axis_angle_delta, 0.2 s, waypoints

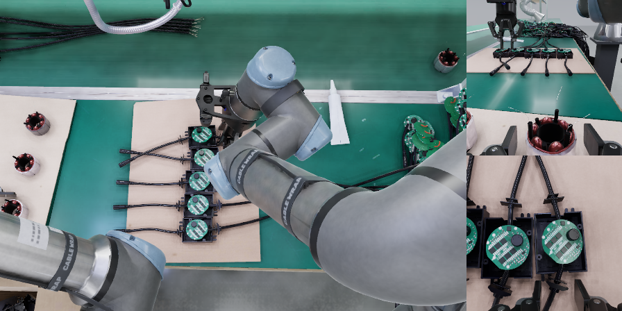R 467 45 28, -1 31 -95, 100 5 0, 36. L 284 503 34, 9 -96 -26, -100 -9 0, 68. Camera 78 -7 973, 34 3 -94, 2 -100 -2

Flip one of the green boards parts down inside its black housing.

right position: -0.1 0.2 -0.6; rotation: -0.73 0.47 0.50 0.1; gripper: 0.0
left position: 1.0 -2.1 7.2; rotation: 0.99 0.13 -0.01 2.0; gripper: 5.7
